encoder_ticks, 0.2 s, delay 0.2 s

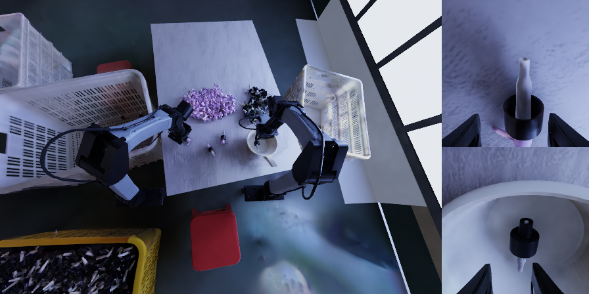R joints 0 101 72 -68 -7 -8, 285 -290 78, -11 13 -99, 12 -98 -14, 31. L joints -32 110 75 -53 2 -89, 296 117 37, 1 -4 -100, 84 -55 3, 50. Camera 31 -11 745, 29 -10 -95, -3 -100 9
2044,3192,2862,1279,1964,1958,31,1682,3304,2903,1441,2068,1034,50

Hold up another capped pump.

2014,3064,2788,1370,1774,1988,32,1680,3325,2883,1497,2066,1030,51
